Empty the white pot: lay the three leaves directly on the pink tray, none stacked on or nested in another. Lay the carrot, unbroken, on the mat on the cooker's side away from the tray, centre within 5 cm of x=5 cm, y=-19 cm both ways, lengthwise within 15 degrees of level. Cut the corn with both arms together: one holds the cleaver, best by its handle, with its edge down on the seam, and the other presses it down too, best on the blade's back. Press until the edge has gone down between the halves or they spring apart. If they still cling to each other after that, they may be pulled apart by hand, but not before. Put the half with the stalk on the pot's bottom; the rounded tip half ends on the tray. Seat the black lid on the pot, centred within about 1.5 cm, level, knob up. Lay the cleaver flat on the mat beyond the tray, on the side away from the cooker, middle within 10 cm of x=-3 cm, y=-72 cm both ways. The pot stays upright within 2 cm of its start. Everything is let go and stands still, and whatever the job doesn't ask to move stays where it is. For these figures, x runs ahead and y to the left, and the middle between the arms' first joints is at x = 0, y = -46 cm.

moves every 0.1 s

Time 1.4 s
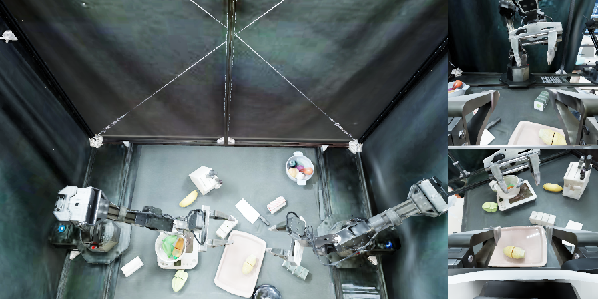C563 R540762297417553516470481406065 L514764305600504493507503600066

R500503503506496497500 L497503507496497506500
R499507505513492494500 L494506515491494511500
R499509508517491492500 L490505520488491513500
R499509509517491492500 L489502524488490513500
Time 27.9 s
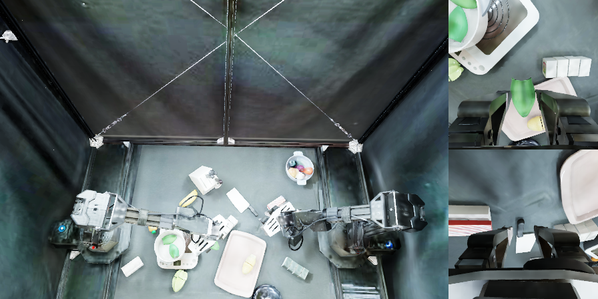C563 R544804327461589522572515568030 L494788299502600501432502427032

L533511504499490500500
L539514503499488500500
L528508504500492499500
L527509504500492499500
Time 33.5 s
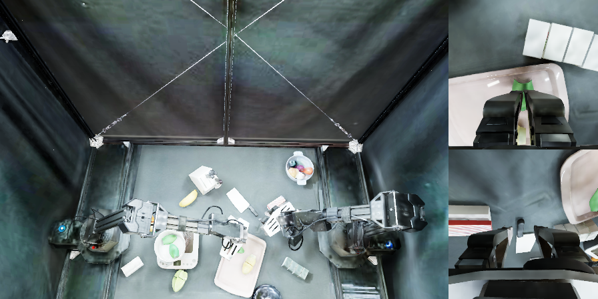C563 R544804327461589522572515568030 L515809300497600500451498413000

L502496500500500499507
L504496498500501498533
L506497496500502498533
L508496495500502497530
L508498495500503498513
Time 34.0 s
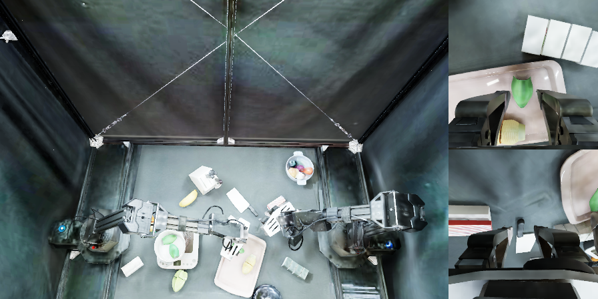C563 R544804327461589522572515568030 L516809299499600500451499413037

L507500493500503498512
L507503493500503499508
L505506494500502499505
L503509496
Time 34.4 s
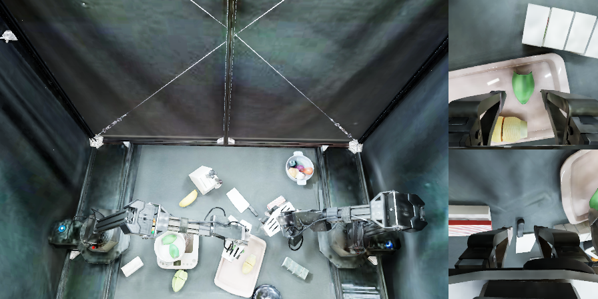C563 R544804327461589522572515568030 L518810298500600500449500414046

L502507498
L500508498
L500507498
L499510498
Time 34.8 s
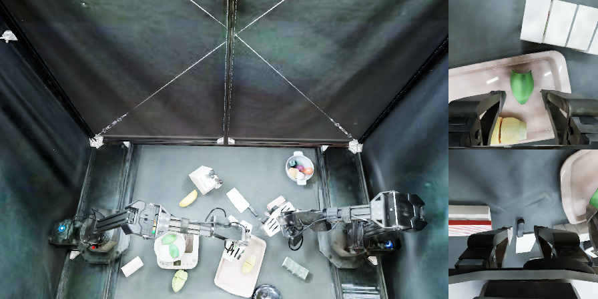C563 R544804327461589522572515568030 L519811298501600500449500414047

L497511498
L497511498
L497509498
L497506498500501501495
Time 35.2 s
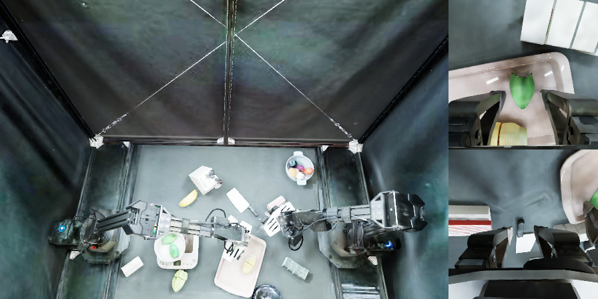C563 R544804327461589522572515568030 L519814298501600500449500414046

L497505499500501501495
L497504498500501501494
L497504498500501501494
L498502498500501501494
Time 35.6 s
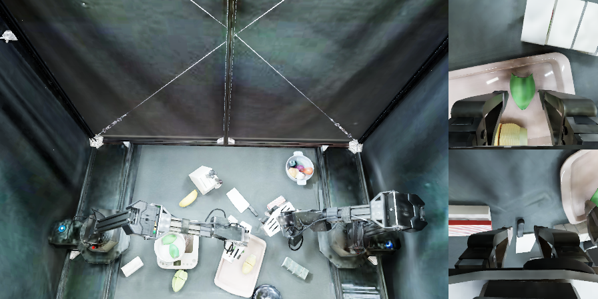C563 R544804327461589522572515568030 L518814298501600500449500414039

L497504499500501501494
L498503499500501501494
L498503499500501501494
L498503498500501501494
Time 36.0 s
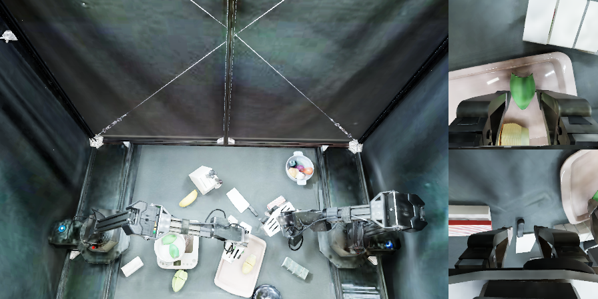C563 R544804327461589522572515568030 L518814297501600500449500414033

L499503499500501500494
L499502499500501500495
L498502499500501500495
L497504499500501501507
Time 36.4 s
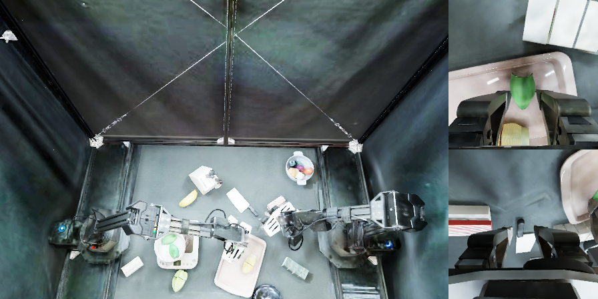C563 R544804327461589522572515568030 L518814297501600500448500414033

L498503500
L498503500
L498503499
L498503500
L498503500
L498503500
L497504499
L498503500
L498503499
L497504498
L498503499
L498503499
L497503499
L497503500
L498503500
L498503500
L498503500
L498504499
L498503499
L498503499
L498503499
L498503500
L498502500
L498503499
L499496500
L500489500
L501483501500499501500
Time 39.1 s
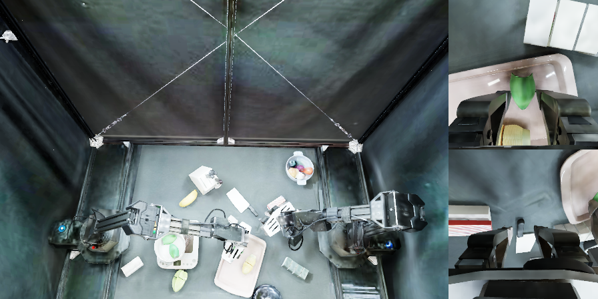C563 R544804327461589522572515568030 L517814297499600500448499415033

L504477503500497499500
L504484505500493498500
L504489507500491497500
L504491507500492497500
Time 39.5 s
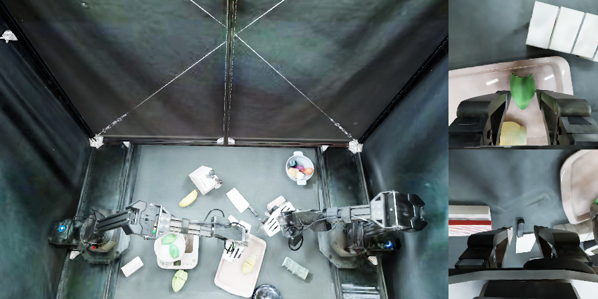C563 R544804327461589522572515568030 L517812298498600500454499411033

L503495507500495498500
L502497505500497498500
L502500503
L502500503
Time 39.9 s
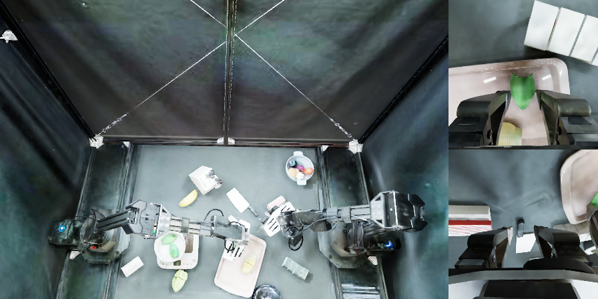C563 R544804327461589522572515568030 L518813299499600500456500410033

L502498502500499499514
L500497502500499499512
L501498502500499499507
L501497503
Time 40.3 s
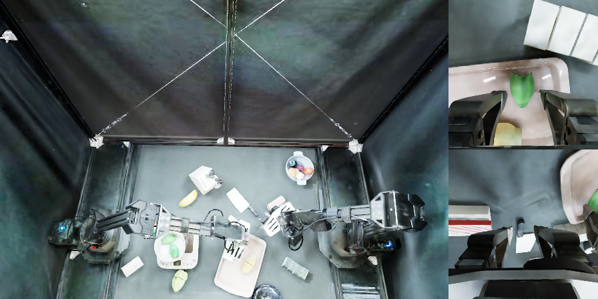C563 R544804327461589522572515568030 L518813299500600500456500410043

L500497503
L500497503
L501496502
L501496502
L501496502
L501496502
L501495502
L501496502
L502495503
L501497502
L501496503
L501496502
L501496502
L501496502
L501495502
L501496503
L501496502
L501496503
L501496502
L501496503
L502495501
L501497501
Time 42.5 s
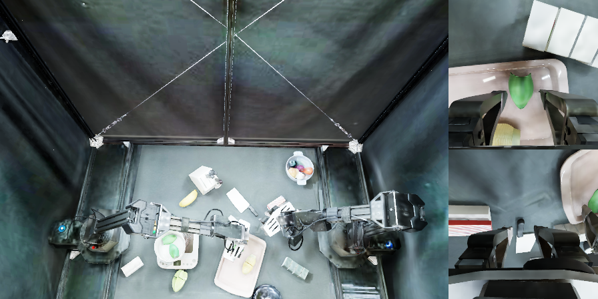C563 R544804327461589522572515568030 L518813299500600500457500410043

L501497500
L500497501
L501497500
L501497501
L501497499
L501480500
L500465499
L494446500
L488436499
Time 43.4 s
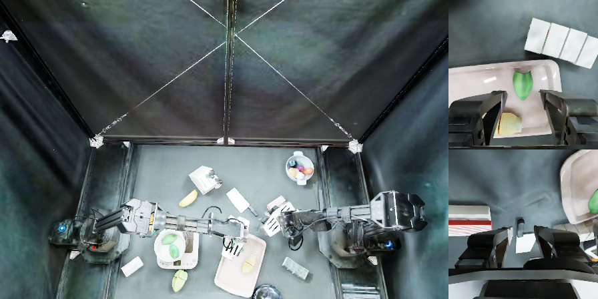C563 R544804327461589522572515568030 L516802300499600500457499410043

L480434499500501498500
L473438498499502499500
L466457496499507500500
L462474496498511499500
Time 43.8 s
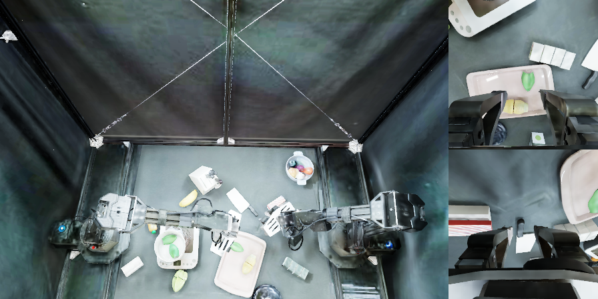C563 R544804327461589522572515568030 L506783300501600499453500412043

L460485495498512499500
L474491495498508500500
L473497495498510500500
L466502496497513500500
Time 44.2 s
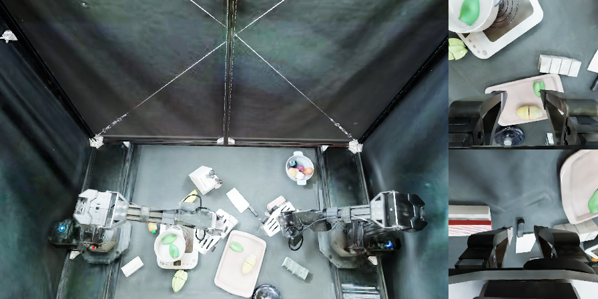C563 R544804327461589522572515568030 L495779299502600497442498418043

L461502496497515498500
L460503497497514498500
L459503497497514499500
L460504497497514500500
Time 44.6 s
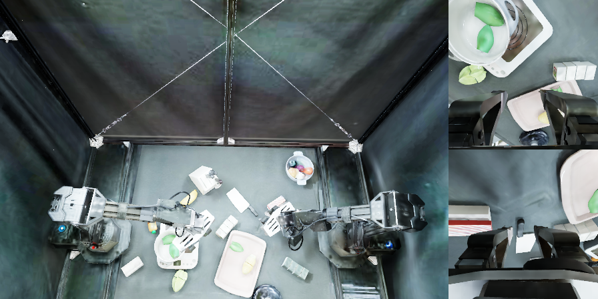C563 R544804327461589522572515568030 L481778298504600493428498430043

L460505497498515500500
L459506497497515500500
L460506497497515500500
L460509497497514500500
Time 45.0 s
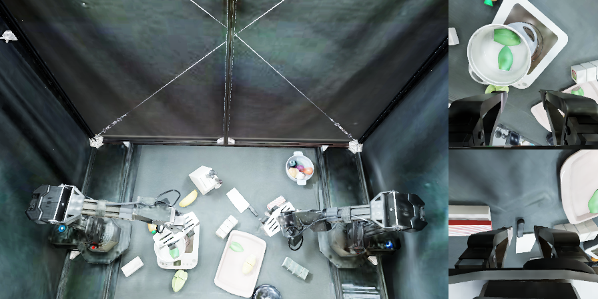C563 R544804327461589522572515568030 L466778298505599488416498445043

L460511498497514500500
L463512498497513500500
L476526498498509501500
L487539498499505502500
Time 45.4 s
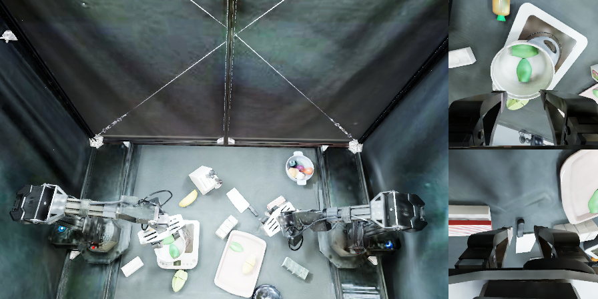C563 R544804327461589522572515568030 L455782297506599485410499457043

L496544497500502503500
L500543495500501503500
L502540493500501503500
L502536493500501503500
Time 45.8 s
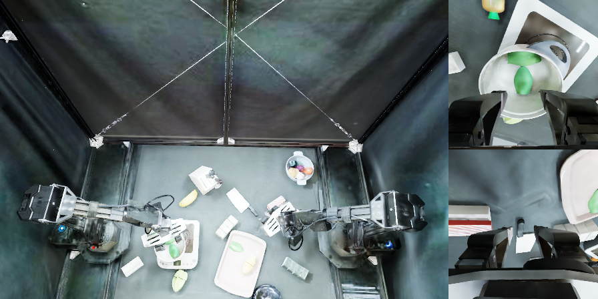C563 R544804327461589522572515568030 L456794297506599485410499457043

L501530493500502503500
L500526494500502503500
L498523495500502504500
L497521496500502504500
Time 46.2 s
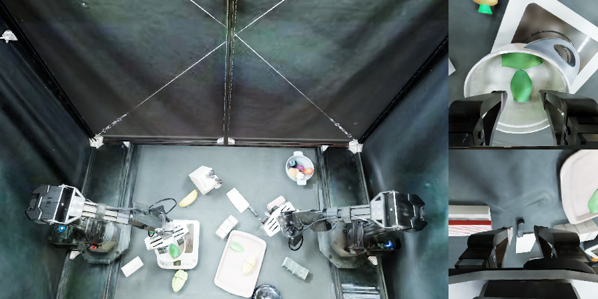C563 R544804327461589522572515568030 L457800296506599485410499457043

L497519496500502503500
L496515496500502503500
L495514496500502503500
L493516497500502504500
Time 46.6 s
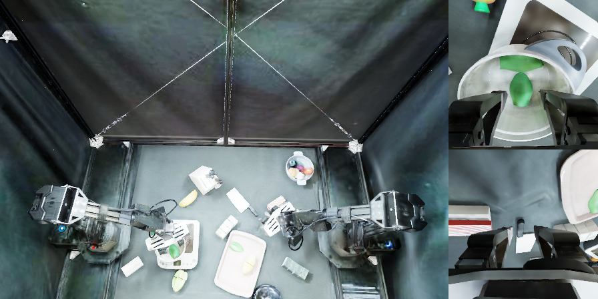C563 R544804327461589522572515568030 L457803295506599485410499457043

L493517497500502504500
L494515497500501503500
L494512497500501503495
L495510497500501503495
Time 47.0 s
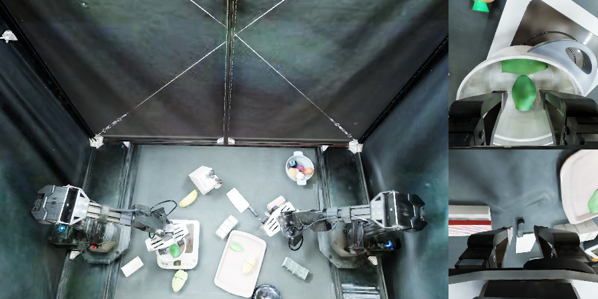C563 R544804327461589522572515568030 L457805295507599485410499457041

L495509498500501503495
L496509497500502503495
L496509497500502504495
L495509497500502504495
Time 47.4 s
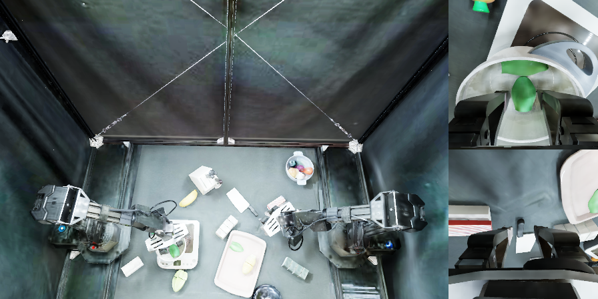C563 R544804327461589522572515568030 L457805295506599485410499457035

L496508497500502503495
L496507497500502503495
L496508497500502503495
L496507497500501503495
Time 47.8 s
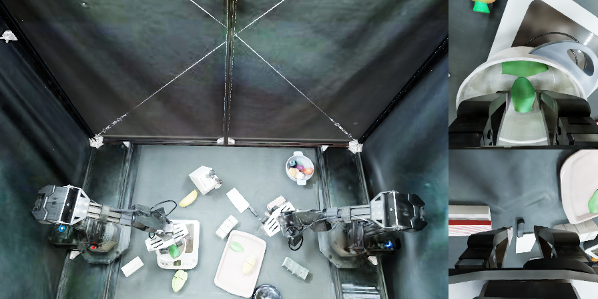C563 R544804327461589522572515568030 L457805295506599485410499457032

L497507497500501503495
L496508497500502503508
L496508497500502503500
L497508498500501503500
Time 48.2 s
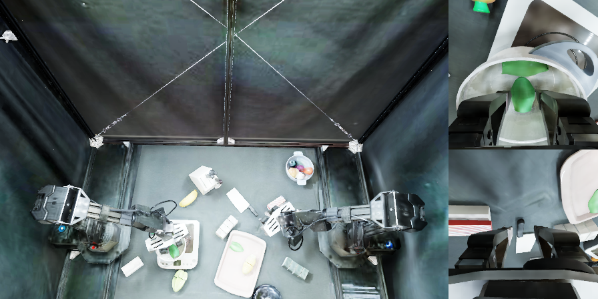C563 R544804327461589522572515568030 L457805295506599485410499457032

L496508497500501503500
L497507497500501503500
L496508497500502503500
L497507497500502503500
L496508497500501503500
L496508497500501503500
L497507497500501503500
L496508497500501503500
L496508498500502503500
L496508497500502503500
L496507497500501503500
L496508497500501503500
L496508497500502503500
L496508498500501503500
L497507498500501503500
L496507497500501503500
L496507498500502503500
L496508497500502503500
L497507498500501503500
L497508497500501503500
L497508497500501503500
L497508498500501503500
L498500499500501503500
L501494501500501503500
L502482501
L504472503
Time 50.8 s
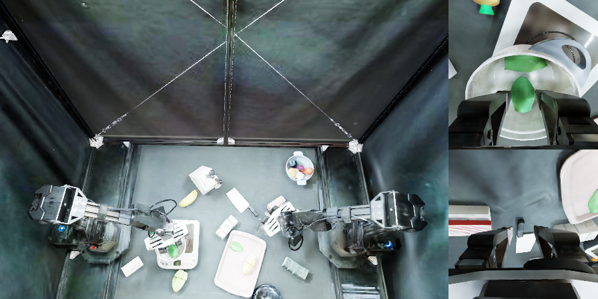C563 R544804327461589522572515568030 L456801295504599485409497458032

L502459503
L502449503
L514453496501498502500
L527461489502495502500
